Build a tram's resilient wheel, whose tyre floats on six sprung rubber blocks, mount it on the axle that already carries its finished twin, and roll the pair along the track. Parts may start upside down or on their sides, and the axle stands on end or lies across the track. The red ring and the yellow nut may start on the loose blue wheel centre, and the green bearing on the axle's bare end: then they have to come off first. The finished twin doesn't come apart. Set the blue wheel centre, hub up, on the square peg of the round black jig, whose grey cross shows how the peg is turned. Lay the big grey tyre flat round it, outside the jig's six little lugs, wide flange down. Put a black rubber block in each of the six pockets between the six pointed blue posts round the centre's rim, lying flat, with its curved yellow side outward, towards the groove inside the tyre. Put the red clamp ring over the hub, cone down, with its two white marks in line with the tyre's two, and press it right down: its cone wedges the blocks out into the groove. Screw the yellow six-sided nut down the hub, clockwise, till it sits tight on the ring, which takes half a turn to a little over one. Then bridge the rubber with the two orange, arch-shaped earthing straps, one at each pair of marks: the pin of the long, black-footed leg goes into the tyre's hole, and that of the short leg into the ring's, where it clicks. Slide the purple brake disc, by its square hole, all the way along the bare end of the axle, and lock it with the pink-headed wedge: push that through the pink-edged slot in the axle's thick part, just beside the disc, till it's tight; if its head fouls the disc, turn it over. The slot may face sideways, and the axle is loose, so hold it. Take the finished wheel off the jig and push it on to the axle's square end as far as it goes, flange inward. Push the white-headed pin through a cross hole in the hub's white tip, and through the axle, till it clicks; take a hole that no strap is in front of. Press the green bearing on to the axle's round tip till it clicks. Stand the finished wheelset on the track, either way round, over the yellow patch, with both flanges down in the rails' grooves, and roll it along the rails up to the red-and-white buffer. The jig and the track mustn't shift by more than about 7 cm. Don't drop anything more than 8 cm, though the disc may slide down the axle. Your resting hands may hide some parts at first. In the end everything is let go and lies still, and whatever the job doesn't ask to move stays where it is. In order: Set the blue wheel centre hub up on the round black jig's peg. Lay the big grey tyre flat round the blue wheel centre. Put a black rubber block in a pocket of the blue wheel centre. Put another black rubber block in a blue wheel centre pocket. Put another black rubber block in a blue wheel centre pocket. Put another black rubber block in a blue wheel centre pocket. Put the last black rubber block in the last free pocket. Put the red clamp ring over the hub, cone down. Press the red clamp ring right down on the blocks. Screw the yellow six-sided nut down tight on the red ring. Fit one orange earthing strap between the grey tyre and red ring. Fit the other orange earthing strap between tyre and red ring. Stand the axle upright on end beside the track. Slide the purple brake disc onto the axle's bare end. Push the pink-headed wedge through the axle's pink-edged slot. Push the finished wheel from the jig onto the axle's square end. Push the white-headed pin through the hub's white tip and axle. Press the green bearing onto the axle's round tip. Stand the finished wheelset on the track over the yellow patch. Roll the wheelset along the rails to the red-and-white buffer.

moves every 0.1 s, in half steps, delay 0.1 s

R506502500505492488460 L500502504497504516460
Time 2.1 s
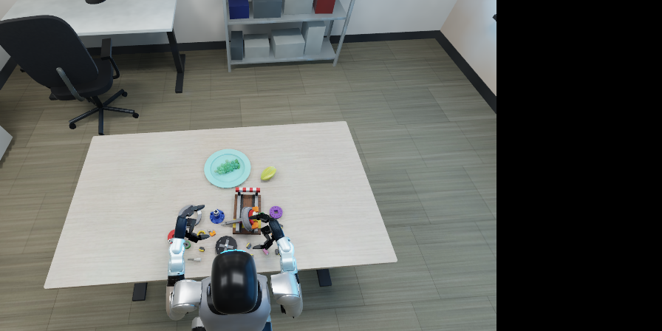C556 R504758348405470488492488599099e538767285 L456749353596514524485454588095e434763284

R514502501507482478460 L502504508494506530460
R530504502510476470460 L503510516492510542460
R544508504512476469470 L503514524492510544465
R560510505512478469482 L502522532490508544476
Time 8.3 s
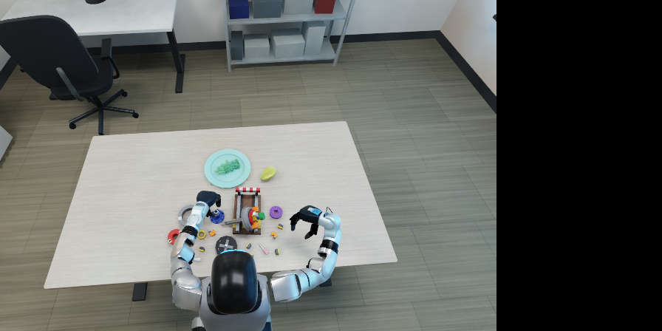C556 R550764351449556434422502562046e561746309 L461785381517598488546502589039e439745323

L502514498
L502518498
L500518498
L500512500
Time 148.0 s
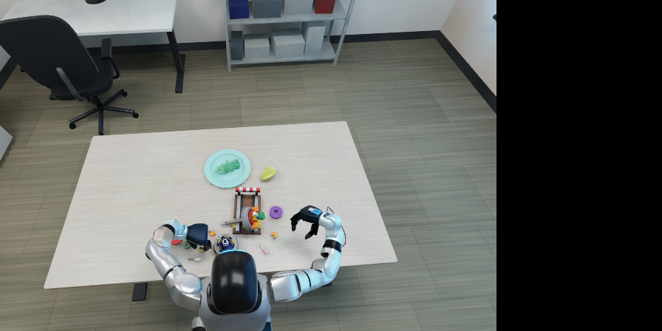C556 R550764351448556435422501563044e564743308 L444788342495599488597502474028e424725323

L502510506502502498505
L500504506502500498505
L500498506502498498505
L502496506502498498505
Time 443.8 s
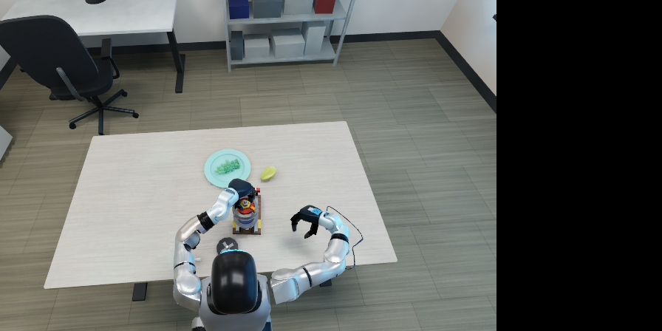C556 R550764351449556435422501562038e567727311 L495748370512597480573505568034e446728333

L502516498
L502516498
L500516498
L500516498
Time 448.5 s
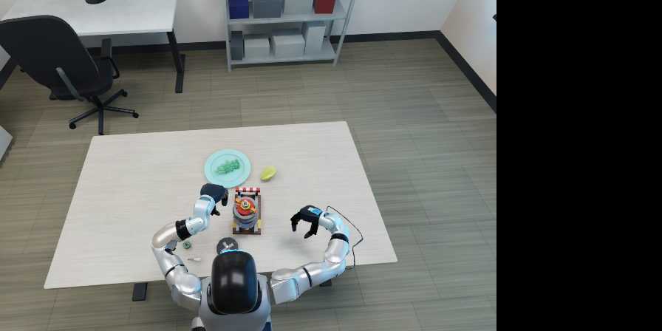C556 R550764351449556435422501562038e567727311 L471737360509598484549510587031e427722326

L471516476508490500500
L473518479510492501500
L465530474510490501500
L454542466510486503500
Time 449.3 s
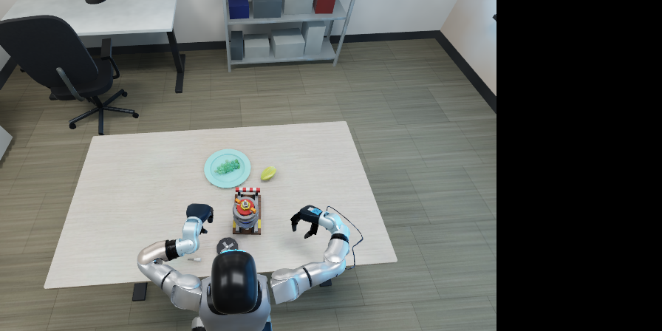C556 R550764351449556435422501562038e567727311 L458751348509599486536510593031e416729313

L473526481510492503500
L477528483510492503500
L471538478510490503500
L463552470510486505500
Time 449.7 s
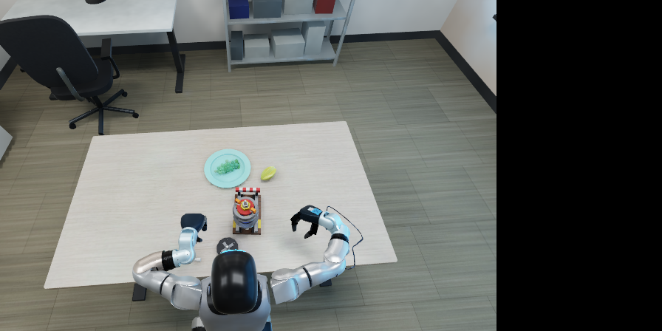C556 R550764351449556435422501562038e567727311 L452760343508599488529509595031e413733306

L477530483510490503500
L481530487512490503500
L479544481510488505500e505538450
L473562473508484504500e509546436
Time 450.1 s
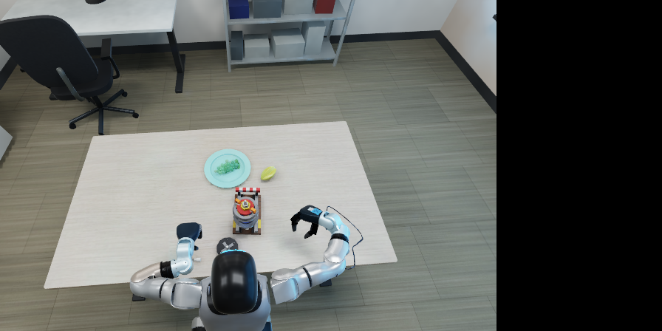C556 R550764351449556435422501562038e567727311 L447769338508599490521508598031e412738298

L480534491512488505500
L486534497512488507500
L494544496510486507500
L495558486506482506500
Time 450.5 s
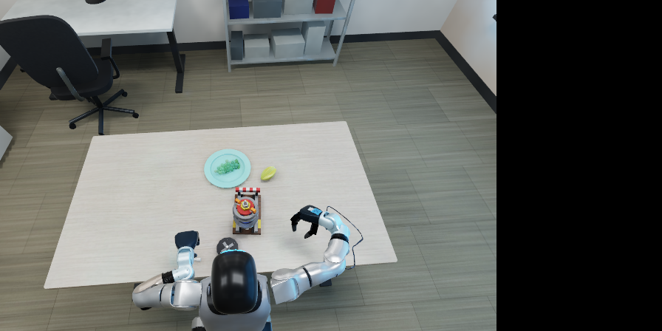C556 R550764351449556435422501562038e567727311 L445778334506600493512506599031e414745290

L493548486506484506500e528538467
L492526492504492504500e518524471
L496518500506496504500
L498516506506498504500
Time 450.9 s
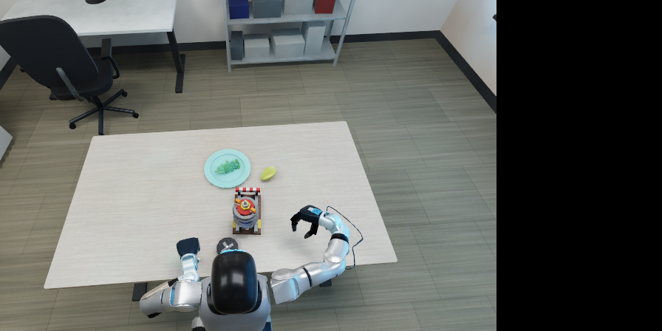C556 R550764351449556435422501562038e567727311 L445786332505600494504506600031e418751286

L502522500
L500518498
L500516498502498500500
L500516498
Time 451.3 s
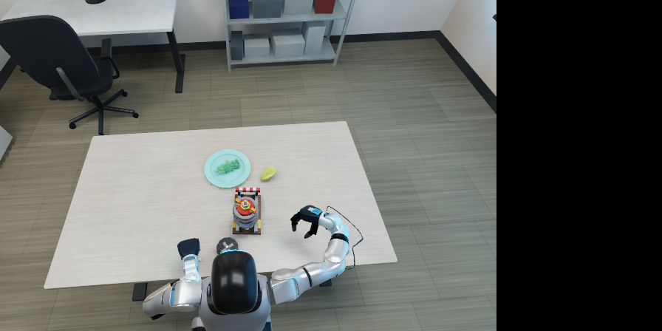C556 R550764351449556435422501562038e567727311 L445790332503600496502504600031e420753284

L502516498
L502516498
L502510498502498500500
L500504498
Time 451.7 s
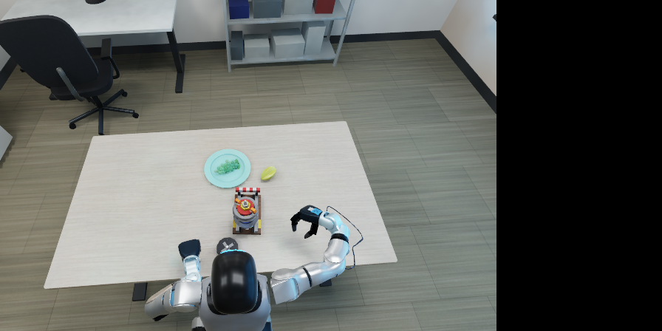C556 R550764351449556435422501562038e567727311 L445793332503600496501504600031e421754284

hold
hold
hold
L498502498500500500500
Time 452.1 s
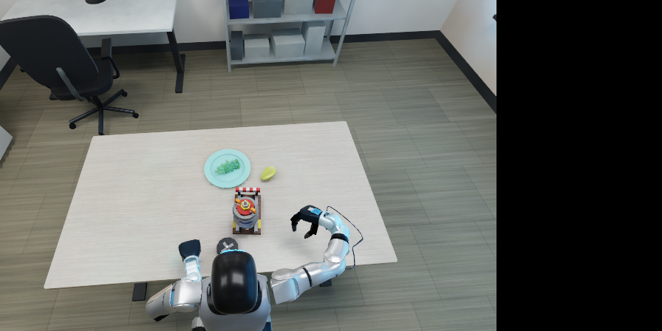C556 R550764351449556435422501562038e567727311 L445793332503600496501504600031e422755283

L496508500498498498500
L496506500
L498504500
hold
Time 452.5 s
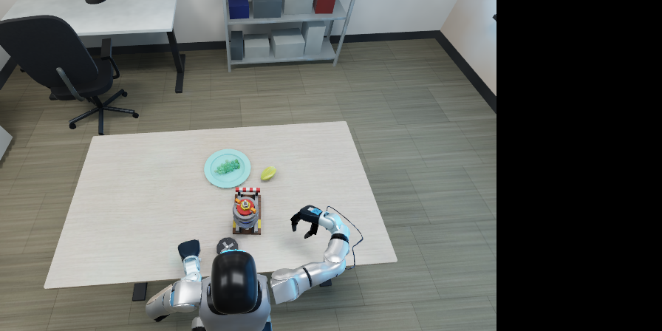C556 R550764351449556435422501562038e567727311 L445794332504600495500505600031e422755283

hold
L506504496502502500500
L512506493504506502500
L510506493502506502500
L506502496
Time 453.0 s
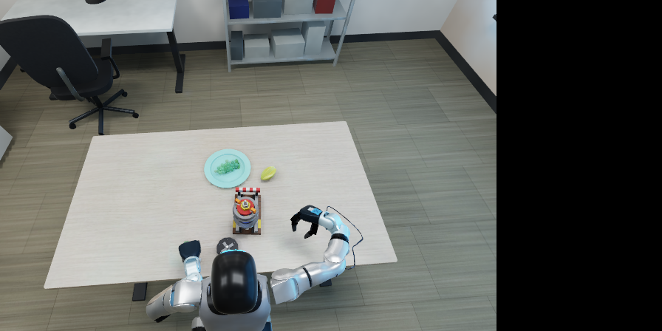C556 R550764351449556435422501562038e567727311 L446795332504600496501504600031e422755283

L504508496
L502514498
L502518498
L500520498
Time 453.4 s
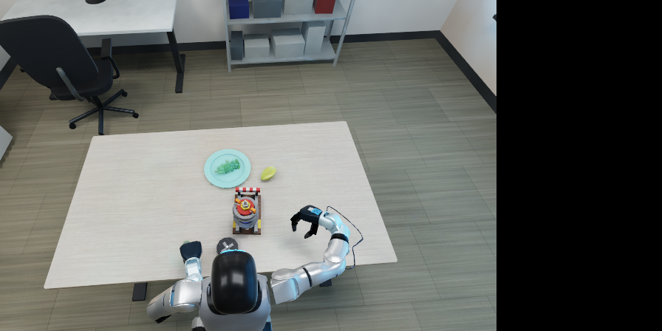C556 R550764351449556435422501562038e567727311 L446796332503600496502504600031e423756282

L500518498
L500518498
L500514498
L500508498
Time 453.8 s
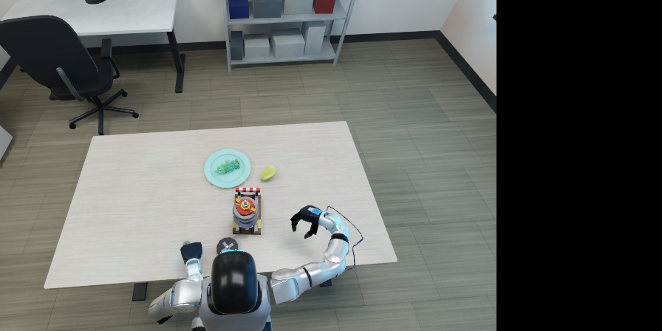C556 R550764351449556435422501562038e567727311 L446799332503600497502503600031e424756282

L500504496
L502504496
L502504496
L502504496498500498471
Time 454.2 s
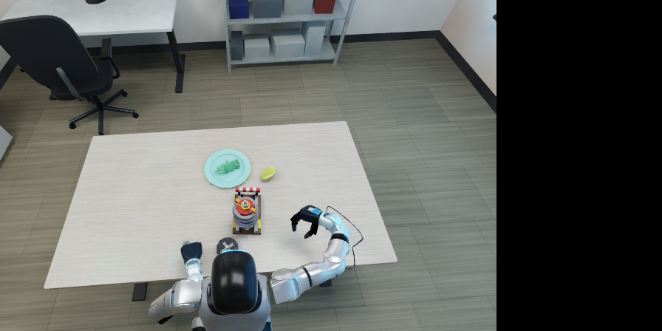C556 R550764351449556435422501562038e567727311 L446800332503600497502503600030e424757281

L502504496498500498471
L502502496498500498483
L502502496500500500490
L502502496500500500490
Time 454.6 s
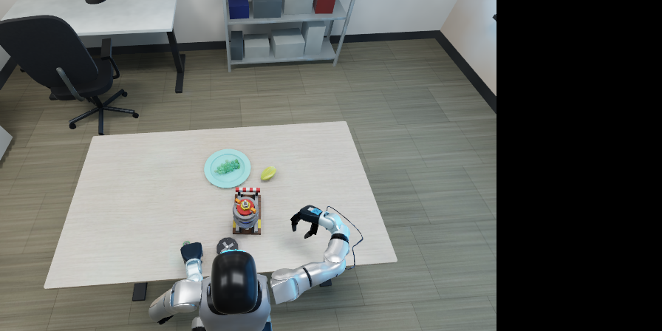C556 R550764351449556435422501562038e567727311 L446800332503600497502503600013e424757281

L502502496500500500490
L502502496
L502502496
L502502496
L502502496
L502502496
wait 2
L502482498
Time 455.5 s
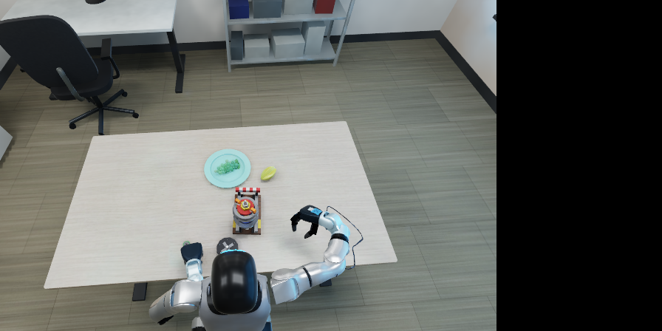C556 R550764351449556435422501562038e567727311 L446800332503600498502502600013e424757281

L502460498
L500450504500508500490
L500450508504518498490
L503462512502532498490
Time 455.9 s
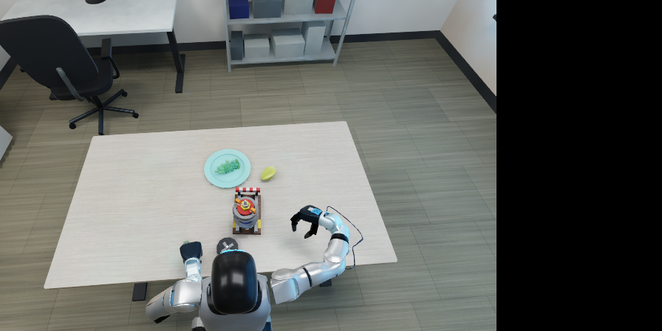C556 R550764351449556435422501562038e567727311 L446795331502600495505505600013e421754282

L509470518502542498490
L511478527502544498490
L512480533502546496490
L512484539502546496490
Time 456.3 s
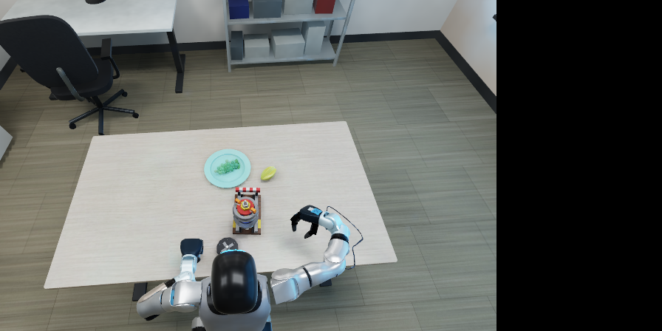C556 R550764351449556435422501562038e567727311 L446791333501600494529505596013e416748284

L510488543502546498490
L510494545502546498490
L508496546502546498490
L508500546502546498490
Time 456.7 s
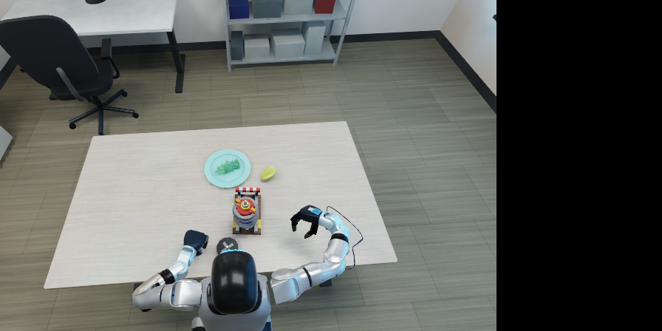C556 R550764351449556435422501562038e567727311 L448790339500600494555505583013e413744290

L508502546500546498490
L508508542500544498490
L506508542500544496490
L504512538500544498490
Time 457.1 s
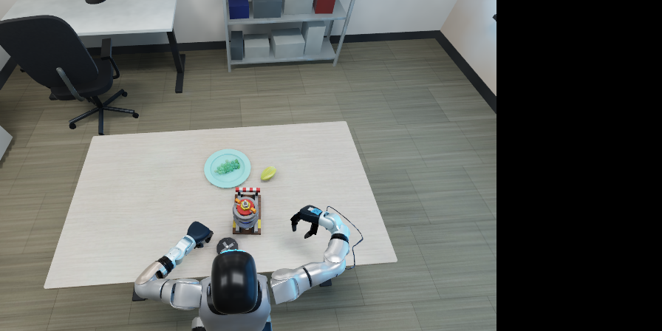C556 R550764351449556435422501562038e567727311 L449791347499600495577504564013e414742299

L502512536500544498490
L500514532500544498490
L499516526500544498490
L493516520500538500490
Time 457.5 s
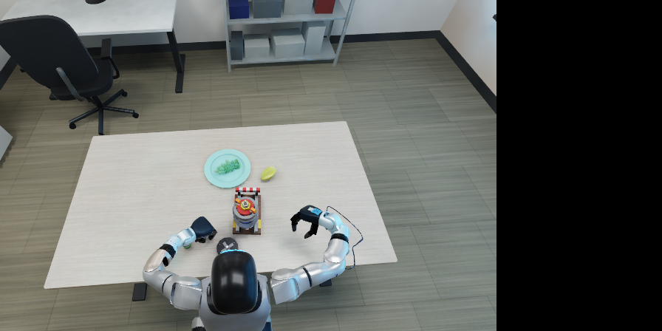C556 R550764351449556435422501562038e567727311 L450795352498600495592504538013e419742309

L489516513500530500490
L491510512500518498490
L491506512502506498490
L493504514
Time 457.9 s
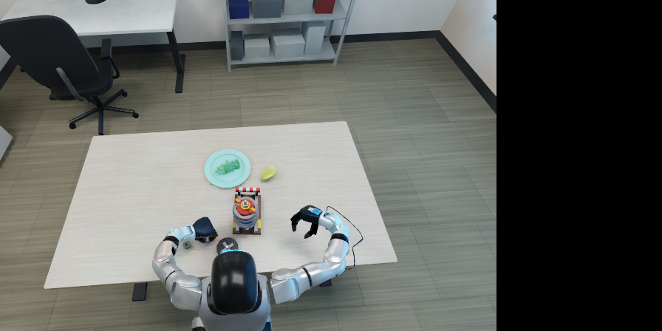C556 R550764351449556435422501562038e567727311 L450799353497600494598504520013e425742317

L495504516
L495506514
L497508512
L496508508
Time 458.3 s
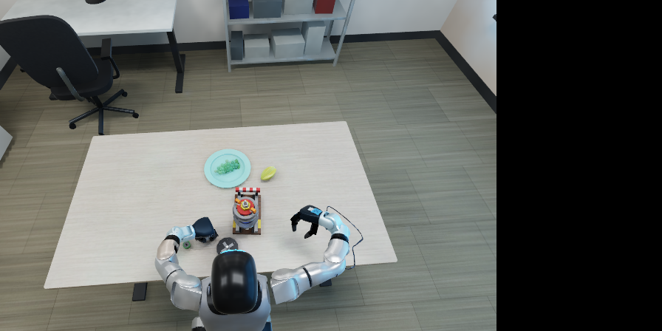C556 R550764351449556435422501562038e567727311 L450800354500600495598501519013e427743318

L494506508
L494504508502496504490
L494504508502496504490
L494504508502496504490
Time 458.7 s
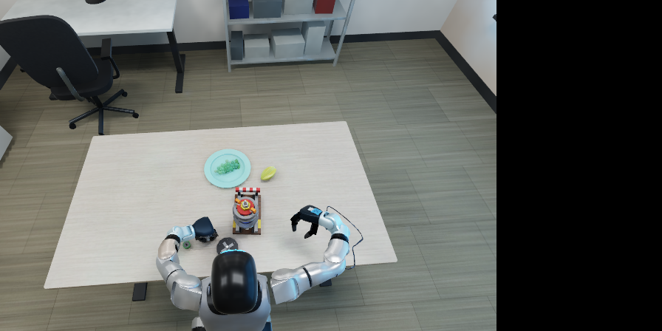C556 R550764351449556435422501562038e567727311 L450800354501600495598500518013e428743318

L494504508502496504490
L494504508502494504490
L494504508502494504490
L496504508502494504490
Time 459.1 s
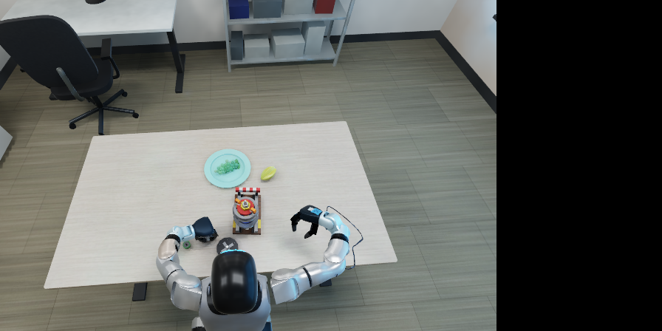C556 R550764351449556435422501562038e567727311 L450800354501600495598500518013e428743319

L492506508500494506490
L492506508500494506490
L492506508502494506490
L494504508502494504490
L494504508502494504490
R485476511500506496488 L492506504500494504490
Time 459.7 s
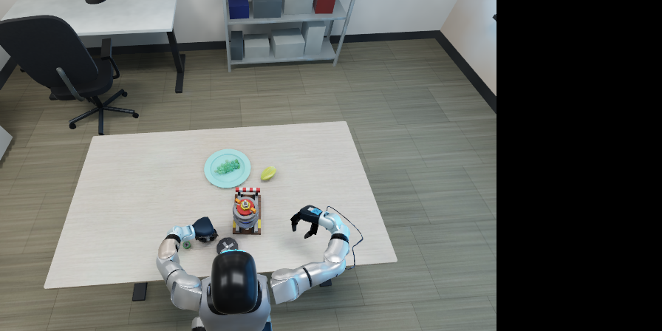C556 R550764351449556435422501562038e567727311 L450800354500600495598500518013e428743319

R471452523500512494488 L494508502498496504490
R458438530501516490492 L494508500498498502490
R467464520498510494500 L496506500
R465466524498508494500 L496506500498498504526
